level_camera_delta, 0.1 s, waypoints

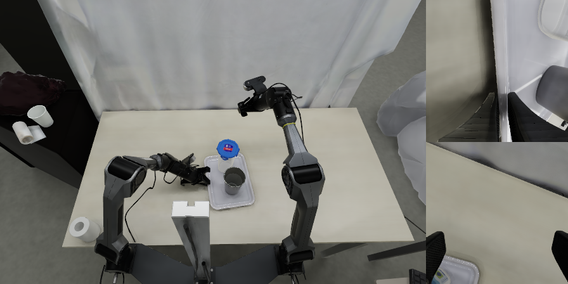R 152 718 638, -24 81 53, 91 0 41, 98. L -33 968 416, 69 72 -7, 73 -68 9, 8. Camera 990, 0 84 54, 100 0 0

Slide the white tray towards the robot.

R500500500500500500501 L484498422502519499492
